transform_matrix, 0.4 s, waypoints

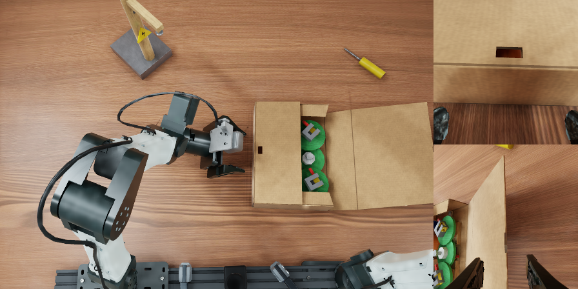R 234 -459 151, 67 42 -61, -4 -80 -59, 35. L 285 -16 43, -6 -86 -51, -100 6 1, 80. Camera 20 2 890, 32 4 -95, -1 -100 -5
right matrix: 0.740 -0.037 0.671 0.234 -0.421 -0.804 0.419 -0.459 0.525 -0.593 -0.611 0.151; gripper: 0.035
left matrix: -0.023 -0.998 -0.058 0.285 -0.506 0.062 -0.861 -0.016 0.863 0.010 -0.506 0.043; gripper: 0.080

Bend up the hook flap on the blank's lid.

right matrix: 0.746 -0.046 0.665 0.243 -0.461 -0.756 0.465 -0.450 0.481 -0.653 -0.585 0.133; gripper: 0.034
